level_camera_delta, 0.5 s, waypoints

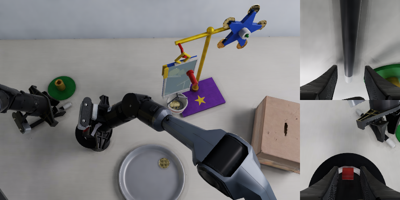R -195 760 307, -71 71 1, 1 0 100, 32. L -326 843 416, 40 87 30, -58 -1 81, 40. Camera 862, -1 88 47, 100 1 0

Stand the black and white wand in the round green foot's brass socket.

R501500500500499500501 L501502500499500500495
